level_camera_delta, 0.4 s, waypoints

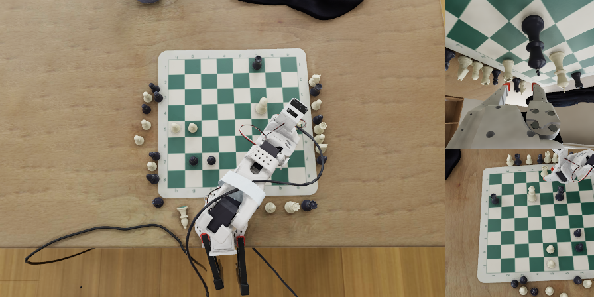R 135 648 190, 39 76 52, -78 -3 62, 29. Camera 715, 1 98 21, 100 -1 0

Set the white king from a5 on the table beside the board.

R519498507491504507501
